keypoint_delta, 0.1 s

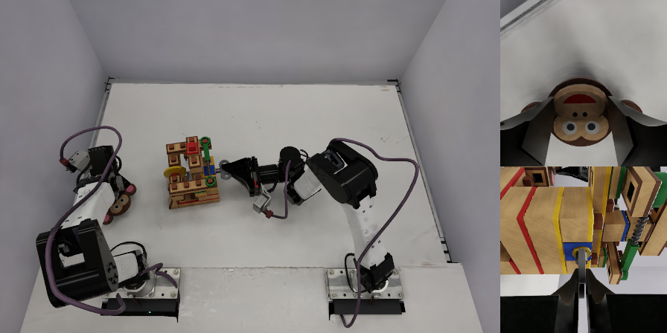R -59 850 474, -99 1 -17, -1 -100 0, 6. L -408 900 405, -54 78 32, 51 0 86, 59. Camera 965, 1 87 49, 100 -1 0

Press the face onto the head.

R500500500500493500500506500 L501494496479501462521500533
